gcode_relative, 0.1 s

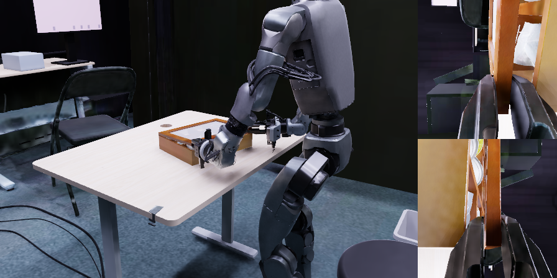R 217 -57 72, 84 54 -6, 7 1 100, 10. L 267 167 68, 92 -38 -9, -10 0 -100, 10. Camera -450 1014 470, 58 -75 -33, -79 -61 0

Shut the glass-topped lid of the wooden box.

T1 G91 G1 X-1.5 Y-0.2 Z0.0 A0.4 B-0.3 C0.5 S0.0
T2 G91 G1 X-2.7 Y0.6 Z2.2 A-0.2 B-0.4 C0.1 S0.0
